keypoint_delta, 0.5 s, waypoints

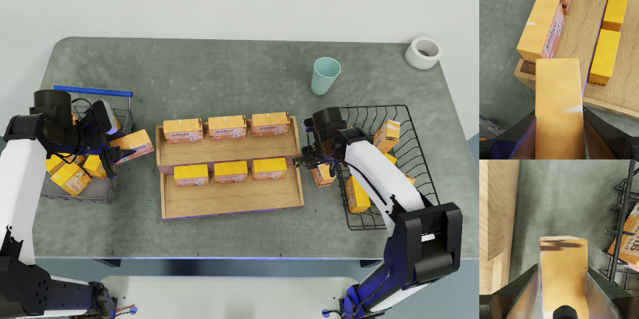R 243 802 390, 7 95 31, 97 -13 19, 35. L -240 682 359, 52 79 33, 41 12 -91, 33. Camera 883, 3 90 43, 100 -3 0

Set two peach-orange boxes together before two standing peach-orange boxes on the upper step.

R491447499508497503475500506 L503501500494498512507501487
